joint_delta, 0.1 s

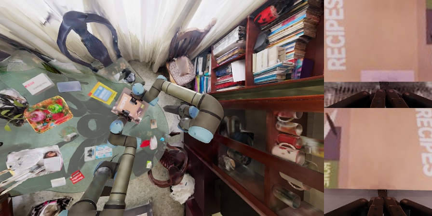R joints 118 -73 112 -129 -81 89, 432 -63 54, -6 16 -99, 93 37 0, 0. L joints 43 -84 131 -146 -92 -167, 361 108 51, 6 -15 -99, -92 -38 0, 0. Camera 367 -52 996, -17 -16 -97, -59 -77 23

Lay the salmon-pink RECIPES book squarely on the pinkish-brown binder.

R499499501503504494501 L498502498495500498501
